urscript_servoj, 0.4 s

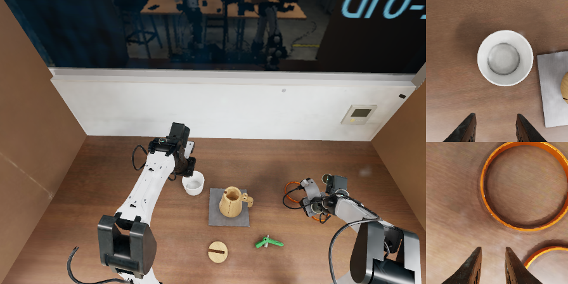R joints -16 96 51 -20 -18 -35, 364 -302 59, 46 18 -87, 37 -93 1, 17. L joints -9 101 97 -65 -1 0, 403 187 217, 35 -5 -94, -16 -99 0, 30. Camera -45 70 889, 66 1 -75, 3 -100 1
servoj([-0.2844, 1.6831, 0.8845, -0.3498, -0.3069, -0.6136]) # right
rq_move(208) # right
servoj([-0.1638, 1.7637, 1.6953, -1.1391, -0.0162, -0.0079]) # left
rq_move(174) # left

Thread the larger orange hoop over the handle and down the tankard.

servoj([-0.1791, 1.7071, 0.9309, -0.3135, -0.2149, -0.3850]) # right
rq_move(207) # right
servoj([-0.1664, 1.7657, 1.6908, -1.1355, -0.0166, -0.0096]) # left
rq_move(172) # left
